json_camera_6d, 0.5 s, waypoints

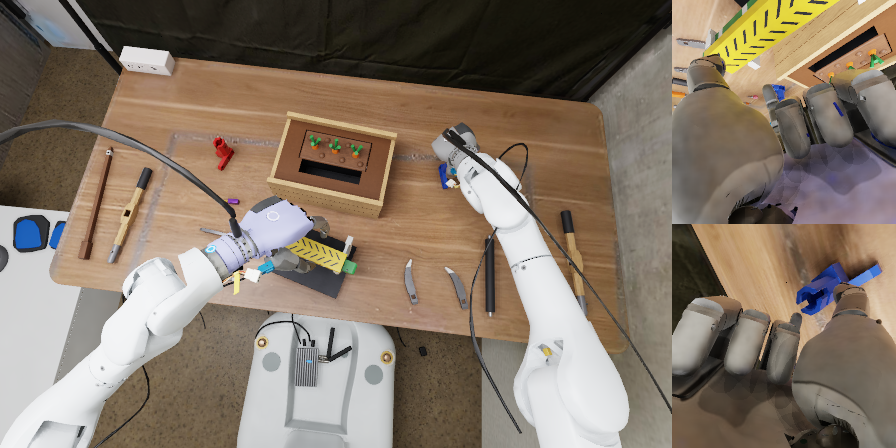R 293 -159 886, 50 14 86, 10 97 -22, 45, tips -67 -133 232, -64 -190 233, -30 -142 132, -10 -145 128, 10 -152 121. L -42 47 659, 25 33 91, 37 -90 23, 49, tips -60 143 217, -59 204 218, -24 158 120, -4 160 116, 15 166 107. Camera 882, 0 -27 -96
{"right": {"position": [0.293, -0.159, 0.886], "rotation": [0.861, -0.198, -0.469, 0.104, 0.970, -0.219], "gripper": 0.045, "thumb": [-0.067, -0.133, 0.232], "index": [-0.064, -0.190, 0.233], "middle": [-0.030, -0.142, 0.132], "ring": [-0.010, -0.145, 0.128], "little": [0.010, -0.152, 0.121]}, "left": {"position": [-0.042, 0.047, 0.659], "rotation": [-0.896, -0.276, 0.349, 0.368, -0.901, 0.231], "gripper": 0.049, "thumb": [-0.060, 0.143, 0.217], "index": [-0.059, 0.204, 0.218], "middle": [-0.024, 0.158, 0.120], "ring": [-0.004, 0.160, 0.116], "little": [0.015, 0.166, 0.107]}}

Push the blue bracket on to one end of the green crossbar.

{"right": {"position": [0.300, -0.151, 0.907], "rotation": [0.859, -0.208, -0.467, 0.110, 0.967, -0.229], "gripper": 0.000, "thumb": [-0.062, -0.144, 0.230], "index": [-0.059, -0.179, 0.231], "middle": [-0.030, -0.142, 0.132], "ring": [-0.009, -0.145, 0.128], "little": [0.010, -0.152, 0.121]}, "left": {"position": [-0.041, 0.047, 0.659], "rotation": [-0.896, -0.276, 0.348, 0.367, -0.901, 0.230], "gripper": 0.051, "thumb": [-0.060, 0.144, 0.217], "index": [-0.059, 0.204, 0.218], "middle": [-0.024, 0.158, 0.120], "ring": [-0.004, 0.160, 0.116], "little": [0.015, 0.166, 0.107]}}
